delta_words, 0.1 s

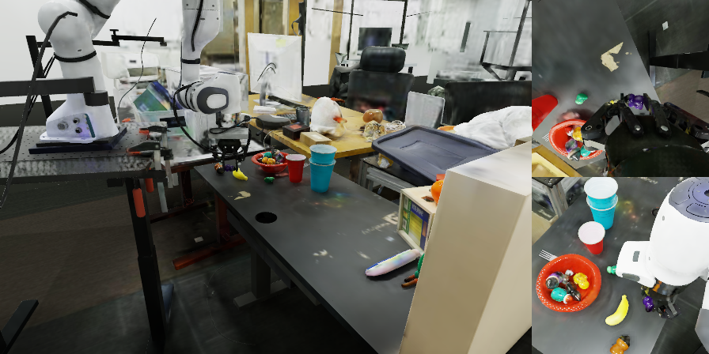R -130 479 1163, -1 100 1, -100 -1 0, 46. Camera 548, 0 40 92, 100 -1 0

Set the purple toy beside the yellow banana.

R left 1 down 30 away 2 cw 3 close 40
